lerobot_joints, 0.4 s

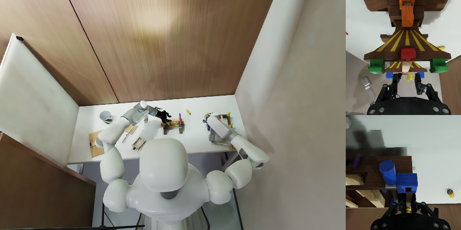R joints 64 59 -74 -91 -63 -44 49, 542 -319 64, 50 -2 -87, 4 100 0, 8. L joints -96 15 125 -52 102 -5 53, 550 -24 132, 0 -71 -70, 100 -1 1, 30. Camera -136 -29 1298, 52 -2 -85, -7 -100 -3
{"right_j1.pos": 64.3, "right_j2.pos": 59.2, "right_j3.pos": -73.9, "right_j4.pos": -91.4, "right_j5.pos": -63.0, "right_j6.pos": -44.2, "right_j7.pos": 49.1, "right_grip.pos": 11, "left_j1.pos": -96.4, "left_j2.pos": 14.8, "left_j3.pos": 124.6, "left_j4.pos": -52.1, "left_j5.pos": 101.7, "left_j6.pos": -5.1, "left_j7.pos": 53.4, "left_grip.pos": 43}

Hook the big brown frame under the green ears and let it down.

{"right_j1.pos": 65.6, "right_j2.pos": 59.7, "right_j3.pos": -73.2, "right_j4.pos": -92.4, "right_j5.pos": -60.8, "right_j6.pos": -45.1, "right_j7.pos": 51.2, "right_grip.pos": 0, "left_j1.pos": -96.4, "left_j2.pos": 14.9, "left_j3.pos": 124.5, "left_j4.pos": -51.9, "left_j5.pos": 101.6, "left_j6.pos": -5.0, "left_j7.pos": 53.7, "left_grip.pos": 44}
